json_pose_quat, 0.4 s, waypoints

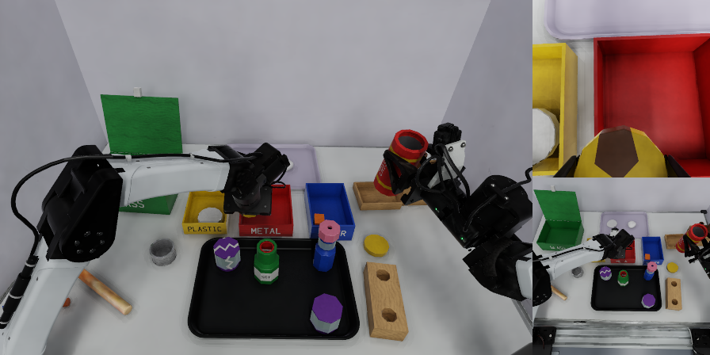R 336 -249 304, 90 40 18, -40 92 -4, 59. L 402 47 89, 55 -1 -84, -3 -100 -1, 60. Camera -169 5 677, 75 0 -66, 1 -100 1
{"right": {"position": [0.336, -0.249, 0.304], "rotation": [0.754, -0.143, 0.625, 0.143], "gripper": 0.059}, "left": {"position": [0.402, 0.047, 0.089], "rotation": [0.001, -0.958, 0.016, -0.286], "gripper": 0.060}}

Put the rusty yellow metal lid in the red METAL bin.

{"right": {"position": [0.330, -0.270, 0.298], "rotation": [0.752, -0.118, 0.632, 0.146], "gripper": 0.019}, "left": {"position": [0.423, 0.010, 0.033], "rotation": [-0.009, -0.963, 0.004, -0.270], "gripper": 0.019}}
